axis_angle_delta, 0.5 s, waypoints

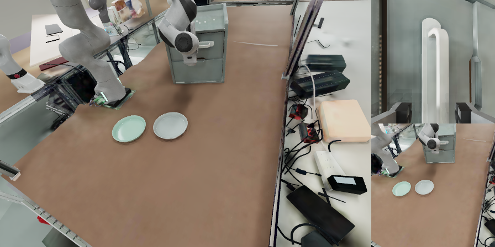R 477 269 272, -27 87 -42, 11 -40 -91, 43. Camera 855 -542 645, -36 56 -75, 90 41 -12

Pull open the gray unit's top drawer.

position: -0.3 2.1 -2.0; rotation: 0.47 -0.86 0.18 0.5; gripper: 0.0
